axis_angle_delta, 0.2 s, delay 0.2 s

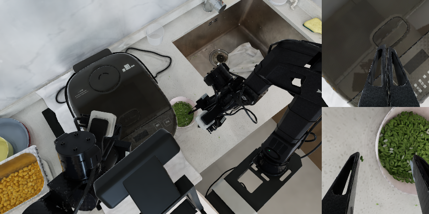R 219 -237 67, 23 51 -83, 96 1 27, 51. L 294 -8 273, 50 -58 -64, -76 -65 0, 0. Camera 133 -14 774, 26 -21 -94, -63 -77 0

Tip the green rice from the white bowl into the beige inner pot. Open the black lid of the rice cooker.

right position: 0.3 1.3 -3.3; rotation: 0.02 0.93 0.37 1.4; gripper: 4.6
left position: 1.7 -3.9 -4.2; rotation: 0.71 0.71 -0.01 2.2
